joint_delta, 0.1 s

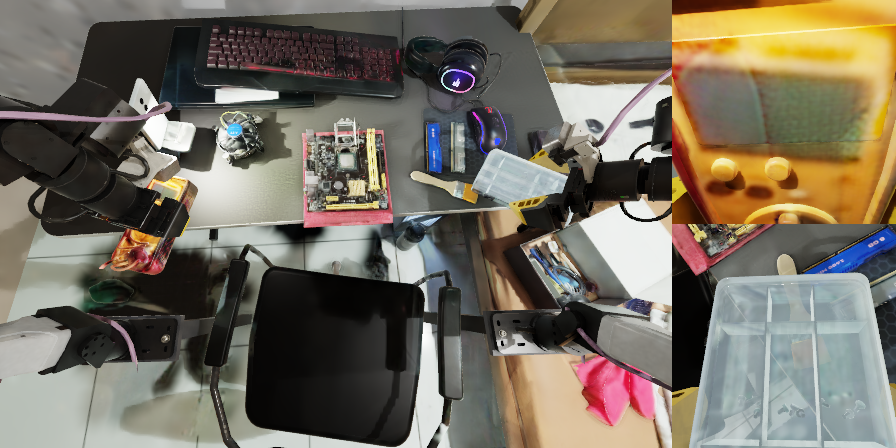R joints -8 70 47 -50 -37 -59, 250 -334 127, 32 56 -76, 84 -54 -5, 92. L joints -24 82 59 -70 0 -7, 201 311 100, -5 1 -100, -28 -96 0, 74. Camera 56 5 547, 29 -2 -96, -1 -100 1

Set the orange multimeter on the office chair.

R414504514426458381460 L481513521514498555459
